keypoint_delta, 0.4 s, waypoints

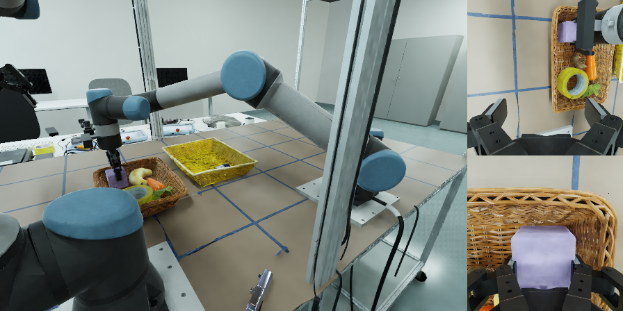R -432 377 739, 0 100 0, -58 0 82, 49. L -538 113 541, 30 93 20, 77 -36 53, 85. Camera 440, 0 38 93, 100 0 0

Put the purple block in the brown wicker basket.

R500483500513499482488499518 L500500500504499501496501498
